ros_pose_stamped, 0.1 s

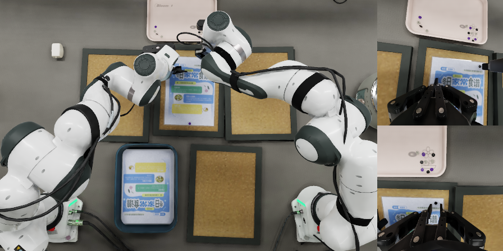R 603 -99 49, -2 -1 -100, 0 -100 1, 27. L 548 72 38, 20 -17 -97, 7 -98 18, 0. Camera 209 -1 1267, 9 0 -100, 0 -100 0
right_pose: {position: {x: 0.6028, y: -0.0986, z: 0.0493}, orientation: {x: 1.000, y: -0.001, z: -0.008, w: 0.004}}
right_gripper: {position: 0.0265}
left_pose: {position: {x: 0.5475, y: 0.0717, z: 0.0384}, orientation: {x: 0.990, y: 0.045, z: 0.099, w: 0.088}}
left_gripper: {position: 0.0000}

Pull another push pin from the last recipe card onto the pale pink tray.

right_pose: {position: {x: 0.6065, y: -0.0968, z: 0.0374}, orientation: {x: 1.000, y: -0.004, z: -0.005, w: 0.001}}
right_gripper: {position: 0.0264}
left_pose: {position: {x: 0.5483, y: 0.0739, z: 0.0355}, orientation: {x: 0.990, y: 0.045, z: 0.099, w: 0.088}}
